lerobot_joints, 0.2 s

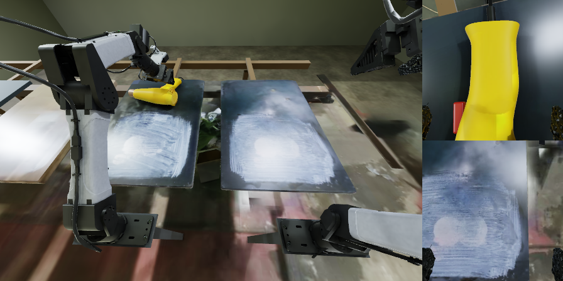R joints -14 76 100 -83 -7 -12, 277 -328 302, 50 -1 -86, -1 -100 0, 94. L joints 1 143 132 -48 10 14, 609 262 72, 51 -17 -84, -28 -96 2, 94. Camera -19 4 453, 58 3 -81, 3 -100 -2
{"right_j1.pos": -14.4, "right_j2.pos": 76.2, "right_j3.pos": 99.7, "right_j4.pos": -83.5, "right_j5.pos": -6.6, "right_j6.pos": -12.3, "right_grip.pos": 100, "left_j1.pos": 0.9, "left_j2.pos": 142.9, "left_j3.pos": 132.3, "left_j4.pos": -47.7, "left_j5.pos": 10.0, "left_j6.pos": 14.0, "left_grip.pos": 100}

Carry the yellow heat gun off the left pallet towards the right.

{"right_j1.pos": -14.4, "right_j2.pos": 76.2, "right_j3.pos": 99.7, "right_j4.pos": -83.5, "right_j5.pos": -6.6, "right_j6.pos": -12.3, "right_grip.pos": 100, "left_j1.pos": 0.5, "left_j2.pos": 147.3, "left_j3.pos": 135.3, "left_j4.pos": -45.5, "left_j5.pos": 9.6, "left_j6.pos": 13.4, "left_grip.pos": 100}
